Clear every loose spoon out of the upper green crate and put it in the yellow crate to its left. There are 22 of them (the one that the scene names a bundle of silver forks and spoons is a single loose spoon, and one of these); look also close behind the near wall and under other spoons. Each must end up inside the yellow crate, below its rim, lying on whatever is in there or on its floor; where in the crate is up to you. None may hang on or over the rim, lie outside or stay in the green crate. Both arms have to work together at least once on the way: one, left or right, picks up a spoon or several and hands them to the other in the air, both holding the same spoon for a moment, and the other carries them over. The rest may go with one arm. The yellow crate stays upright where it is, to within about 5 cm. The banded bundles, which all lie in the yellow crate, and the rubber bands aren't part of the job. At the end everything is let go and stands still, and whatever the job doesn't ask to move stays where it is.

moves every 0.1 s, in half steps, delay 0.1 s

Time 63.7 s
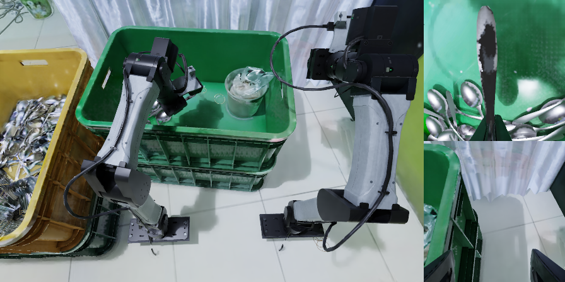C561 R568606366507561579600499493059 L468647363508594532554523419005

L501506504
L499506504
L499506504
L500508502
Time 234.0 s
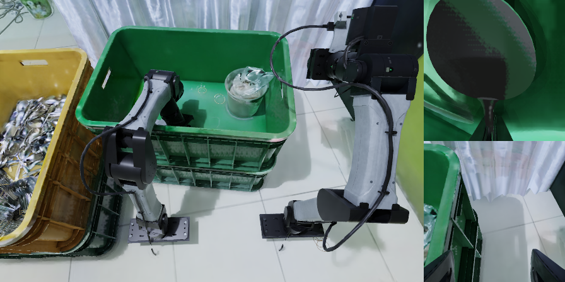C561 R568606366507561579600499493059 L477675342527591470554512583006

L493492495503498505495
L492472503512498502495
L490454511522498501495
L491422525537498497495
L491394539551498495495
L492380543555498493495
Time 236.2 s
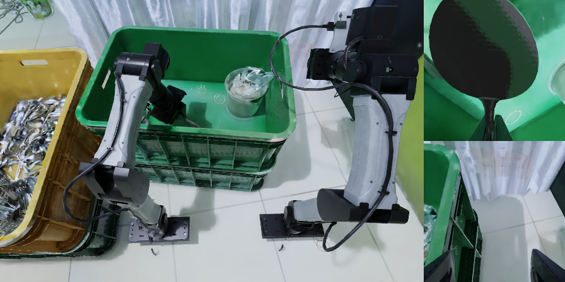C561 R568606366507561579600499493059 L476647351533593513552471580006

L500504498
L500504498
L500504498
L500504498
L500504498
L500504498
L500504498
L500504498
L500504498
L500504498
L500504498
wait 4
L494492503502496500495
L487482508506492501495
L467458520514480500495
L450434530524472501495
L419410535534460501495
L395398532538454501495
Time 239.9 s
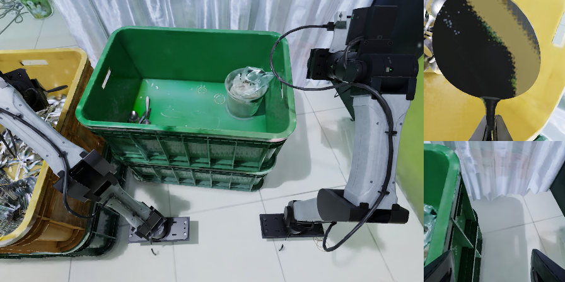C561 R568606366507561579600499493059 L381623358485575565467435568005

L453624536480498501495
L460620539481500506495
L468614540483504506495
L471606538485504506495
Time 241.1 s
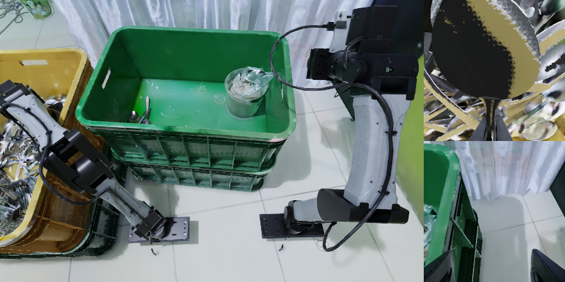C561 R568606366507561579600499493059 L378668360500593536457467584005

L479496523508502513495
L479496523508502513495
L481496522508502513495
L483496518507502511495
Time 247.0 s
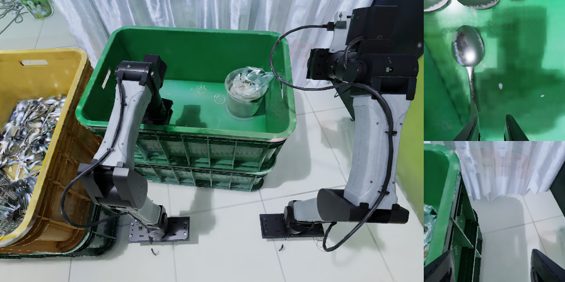C561 R568606366507561579600499493059 L459657347501600507530494595021

L510526487491500495500
L507516491494500497500
L505512493
L503512492
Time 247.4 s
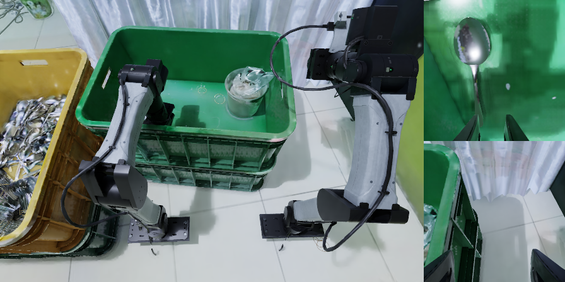C561 R568606366507561579600499493059 L460659346503600503530496595021

L503512492
L503512492
L503508492
L503504496
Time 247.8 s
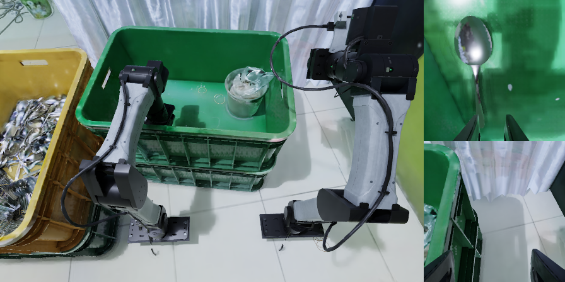C561 R568606366507561579600499493059 L460661345503600502530497595021

hold
hold
hold
L499516494491498505500
L497534490483498510500
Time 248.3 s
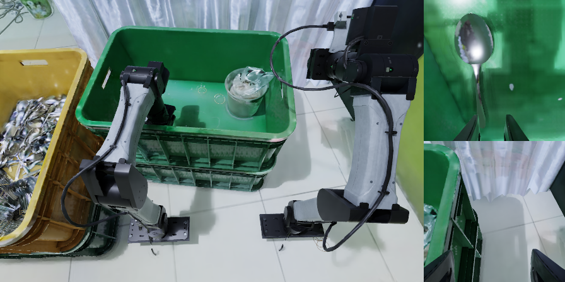C561 R568606366507561579600499493059 L461661345503600501530498595021

L496554485474500513500
L492566483468500516500
L490562485470498514500
L489552488474498513500
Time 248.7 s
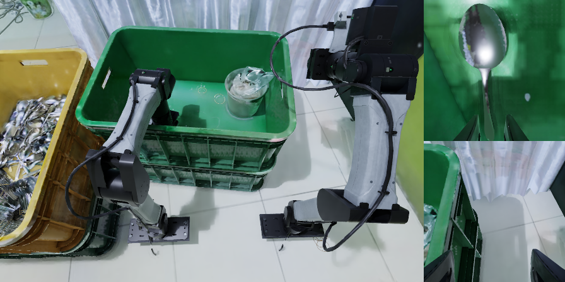C561 R568606366507561579600499493059 L461669342500599489531511595021

L489540492478498511500
L489534492481498509500
L489530494483500508500
L489526494485500508500
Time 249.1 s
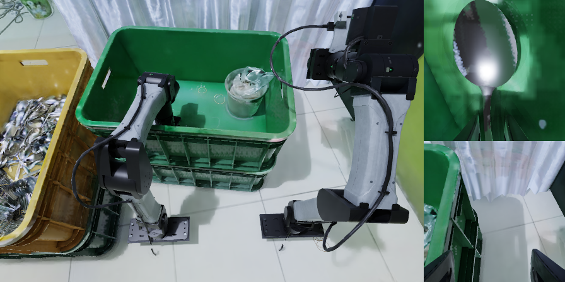C561 R568606366507561579600499493059 L461674341497598479530521593021

L491520495489500507496
L490520497487500508500
L491522495487500508490
L489522492487500508492
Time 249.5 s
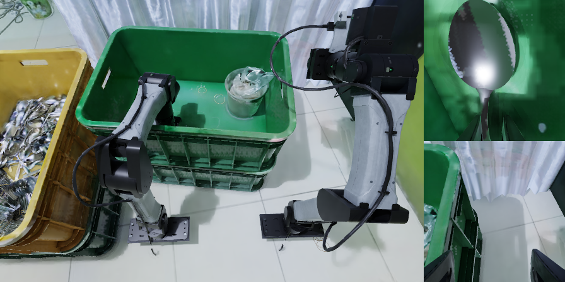C561 R568606366507561579600499493059 L461675342497598479530521593016

L487522490485500508492
L488522486483500508495
L488520486483500508493
L488518484485500508495
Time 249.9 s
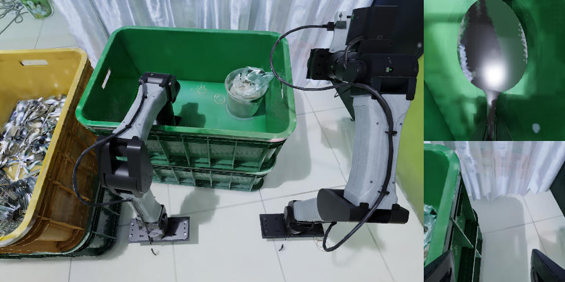C561 R568606366507561579600499493059 L461675342497598480530520593005

L488504486491500507500
L487490488499498506500
L490470499508498503496
L491452507518498502496
L495422525532498500496
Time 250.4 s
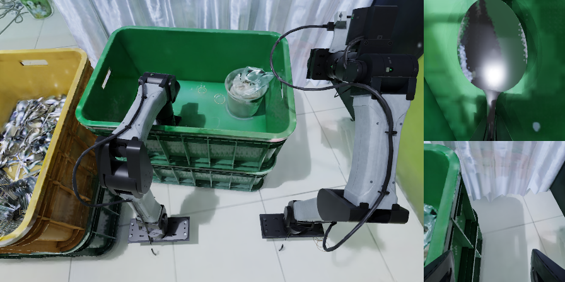C561 R568606366507561579600499493059 L461674343497598482530518594005

L498398542543498498496
L498388548547498496496
L498392542543498498496
L494412527533498498496
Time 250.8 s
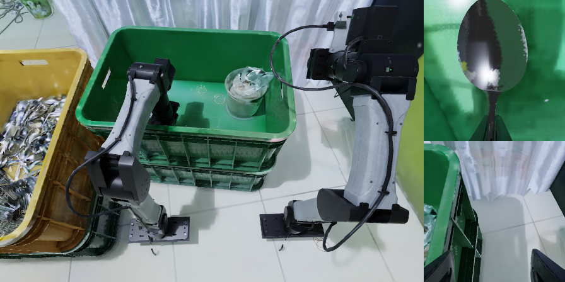C561 R568606366507561579600499493059 L463660350501600506530494595005

L494428515526498500496
L491450505518498502496
L490464499512498502496
L490476499508498503496
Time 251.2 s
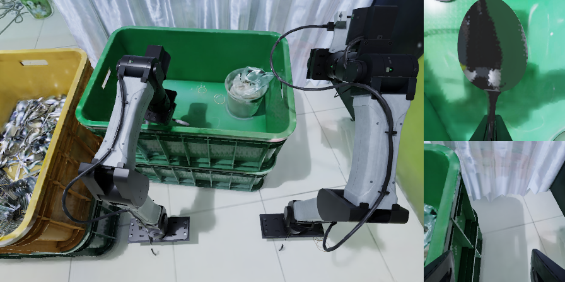C561 R569606366507561579600499493059 L463650354504598519530481593005

L490482499505498505496
L492484501503498505496
L490484501505498505496
L490486501506498503496
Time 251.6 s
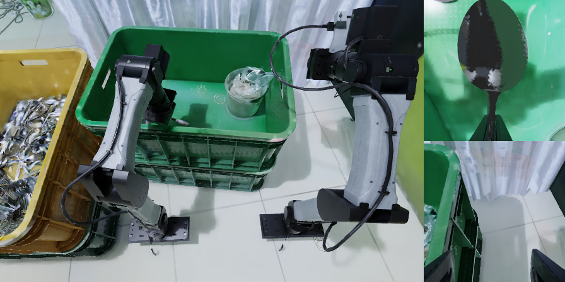C561 R569606366507561579600499493059 L463649353504598520530480593005

L492488501503498505496
L492488501
L494490501
L496498501
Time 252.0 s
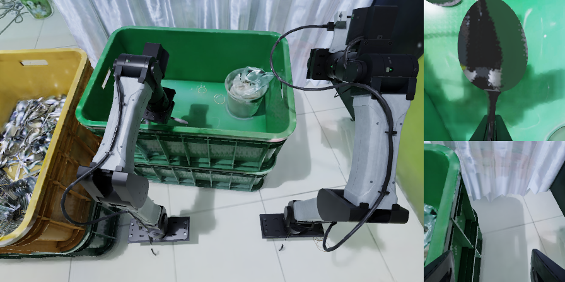C561 R569606366507561579600499493059 L463648353502598521530479593005

hold
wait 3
L497490506504496499496
L492478511508494499496
L477452519518488498496
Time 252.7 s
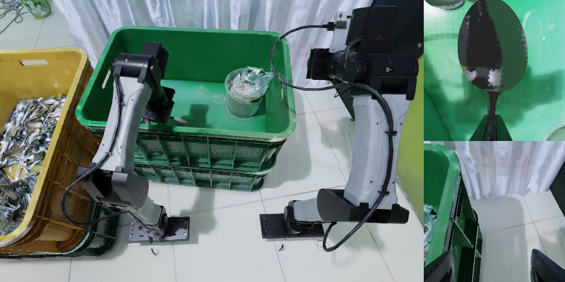C561 R569606366507561579600499493059 L462647354502597522529478593005

L462432525526482500496
L433410521534474501496
L414398513540470501496
L396394496540468503496
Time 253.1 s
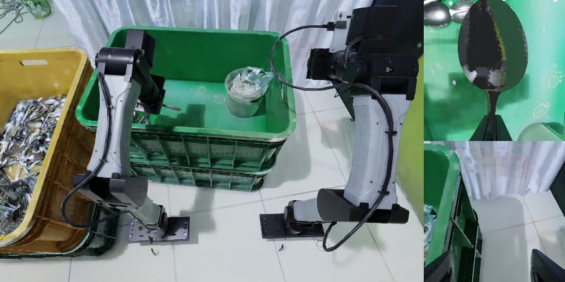C561 R569606366507561579600499493059 L456635358500593538520463591005

L389392485542468504496
L382400480538470505496
L378412479533472507496
L373432485530476504496
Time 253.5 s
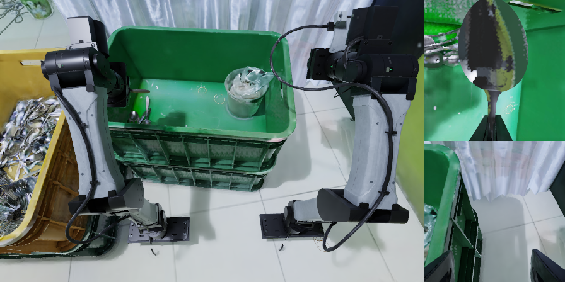C561 R569606366507561579600499493059 L435617356487582556500443582005

L372448491524480503496
L367464498522484501496
L363470510522488503496
L359484511520492501496
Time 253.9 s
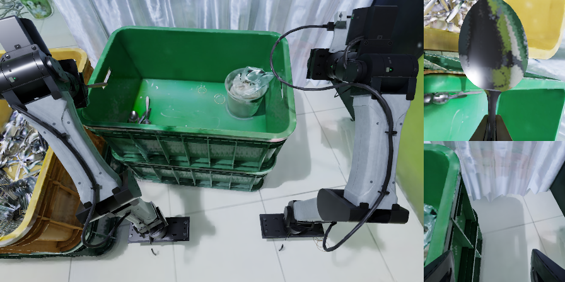C561 R569606366507561579600499493059 L411608350472574561484434573005

L356488517522494503496
L356506519518496500496
L358522519514498500496
L380560520503506494496
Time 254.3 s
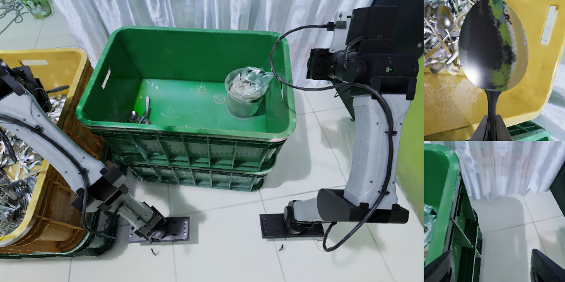C561 R569606366507561579600499493059 L388610347466573560472432567005

L401590519493510491496
L439622520484516486496
L461638519480518483496
L477646517478520483496
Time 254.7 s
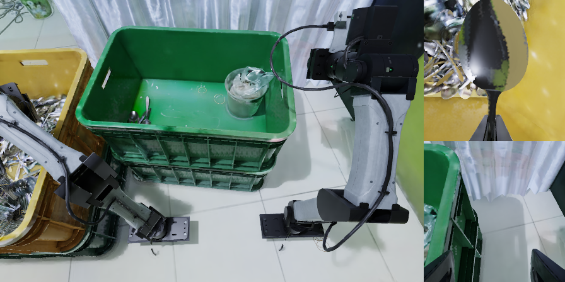C561 R569606366507561579600499493059 L375627346475581553464442573005

L484640514478520485496
L484626514481518489496
L486618514481516489496
L484606514485514492496
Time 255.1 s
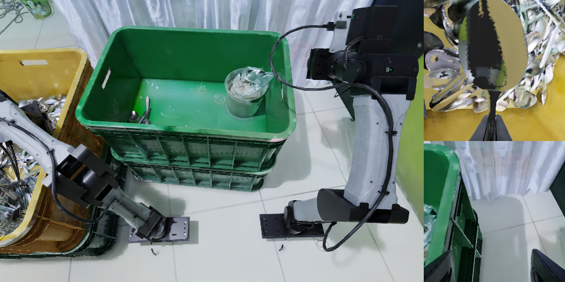C561 R569606366507561579600499493059 L375649345490590541462458583005

L488594515487514492496
L490572515490512497496
L490554513494510497496
L492536513498508500496
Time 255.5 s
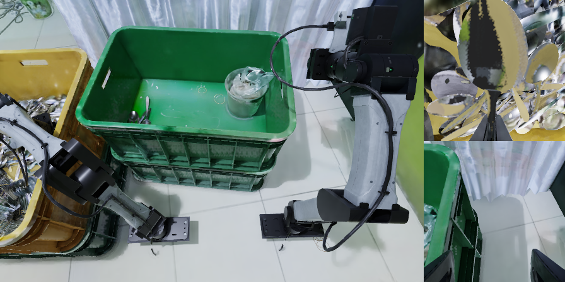C561 R569606366507561579600499493059 L375662345496594534463467587005

L492526511500508500496
L494522511500508500496
L496522512500506500496
L496522512500506498496
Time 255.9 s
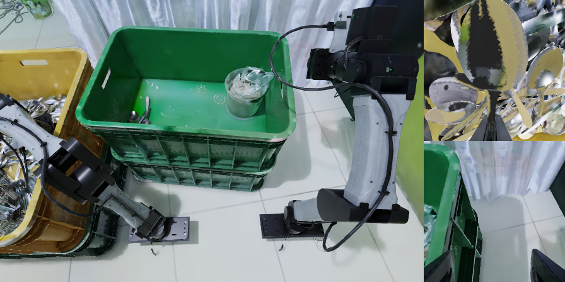C561 R569606366507561579600499493059 L374663345496594533464468588005

L496522512500506498496
L497518510
L499512506
L501502504
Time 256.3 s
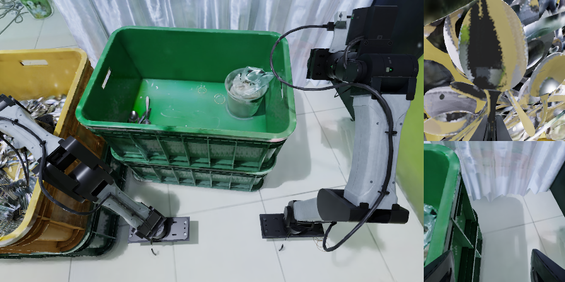C561 R569606366507561579600499493059 L374666346497595532466469589005

hold
hold
hold
L500498500502500500518
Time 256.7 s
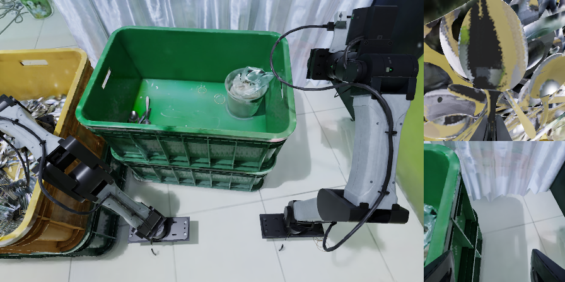C561 R569606366507561579600499493059 L374666347497595532467468589005

L500498500502500500518
L502498500502500500513
hold
hold
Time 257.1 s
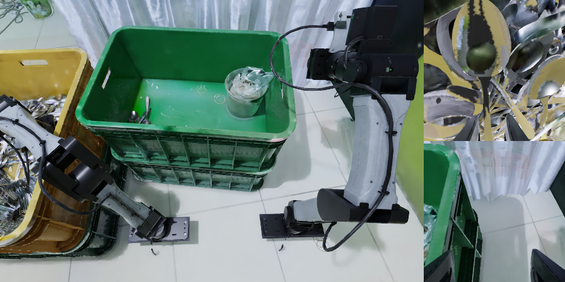C561 R569606366507561579600499493059 L374666347497594533467468589021

L500496498
L500482498501504504500
L500470498503508508500
L500438502506516519500
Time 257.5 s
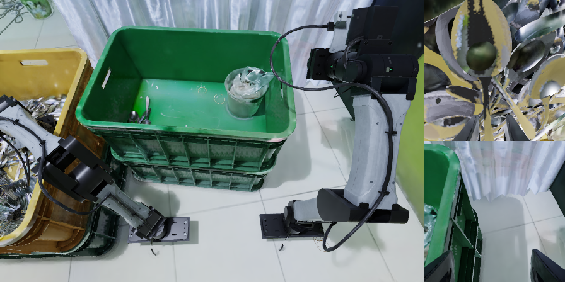C561 R569606366507561579600499493059 L374666347498594533468468589021

L499406504510524530500
L507370509512536542500
L519350511514544548500
L530344516513548552500
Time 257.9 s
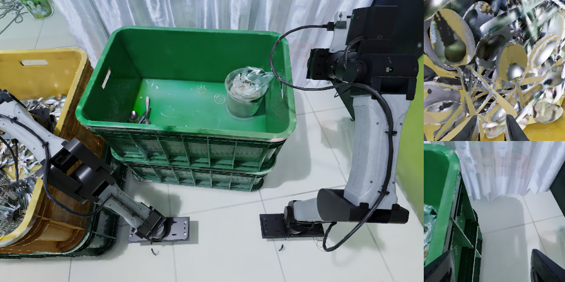C561 R569606366507561579600499493059 L373654349489591539483460590021

L538352515511548552500
L552364517507550551500
L560372520507550551500
L582380523505550551500
